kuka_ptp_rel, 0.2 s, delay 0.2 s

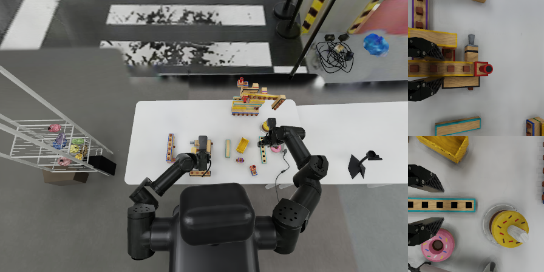R joints -55 -43 63 -56 -88 61 -20, 483 -377 44, 15 0 -99, -1 -100 0, 50. L joints -25 20 -48 -97 84 42 71, 425 27 82, 45 -3 -89, -5 -100 1, 31. Camera 47 22 1337, 37 0 -93, -2 -100 -1

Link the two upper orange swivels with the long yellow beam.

R: GRIP(49.8)
L: PTP_REL {A1 -0.56, A2 0.48, A3 -1.11, A4 0.30, A5 0.50, A6 -1.12, A7 -0.24}
L: GRIP(0.0)
